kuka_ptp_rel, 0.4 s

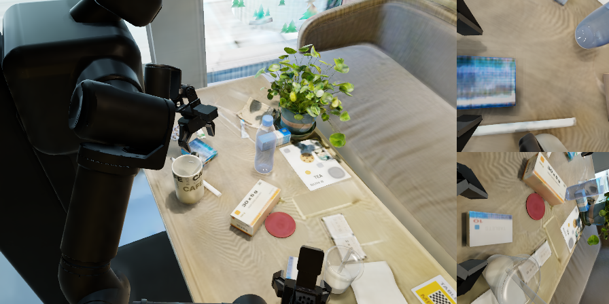R joints 27 -27 -27 -98 1 4 69, 297 -388 82, 48 59 -65, 78 -63 0, 86. L joints 18 34 -22 -128 -38 55 -62, 262 187 32, 15 -30 -94, -92 -40 -1, 104. Camera -25 -693 899, 29 66 -70, 91 -40 0

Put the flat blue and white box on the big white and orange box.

R: GRIP(86.2)
L: PTP_REL {A1 -0.13, A2 -1.16, A3 -0.35, A4 2.48, A5 0.59, A6 -1.86, A7 1.63}
L: GRIP(69.4)
